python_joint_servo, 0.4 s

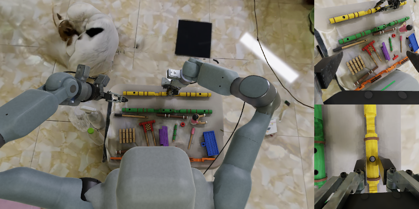R joints 36 65 -103 76 63 -18 -39, 535 -69 19, 1 34 -94, 100 -4 0, 20. L joints -101 -43 141 -118 -144 40 7, 405 153 278, 18 -50 -85, -35 -84 42, 101. Camera -4 -2 1285, 35 -1 -94, -1 -100 0
right.servo_j([0.629, 1.135, -1.804, 1.318, 1.106, -0.315, -0.683])
right.gripper.move(0.020)
left.servo_j([-1.757, -0.751, 2.458, -2.056, -2.521, 0.700, 0.117])
left.gripper.move(0.101)

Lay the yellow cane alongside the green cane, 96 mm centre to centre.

right.servo_j([0.619, 1.137, -1.805, 1.309, 1.103, -0.310, -0.682])
right.gripper.move(0.009)
